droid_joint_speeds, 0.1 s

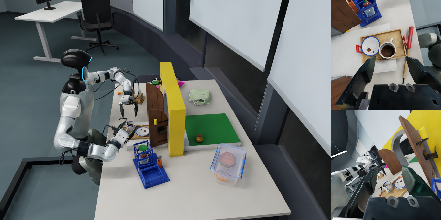R joints 2 -72 8 2 102 1 67, 265 -196 195, 52 81 27, 78 -32 -54, 49. L joints -81 56 -57 -25 -48 54 -44, 249 -3 119, 2 -60 -80, -99 12 -11, 67. Camera 367 -1108 909, 6 82 -57, 100 -8 0

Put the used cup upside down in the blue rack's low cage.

[0.09, 0.33, -0.01, -0.25, -0.01, -0.08, 0.06, 0.40, 0.17, -0.02, 0.21, 0.11, -0.38, 0.21, 0.24, 0.18]
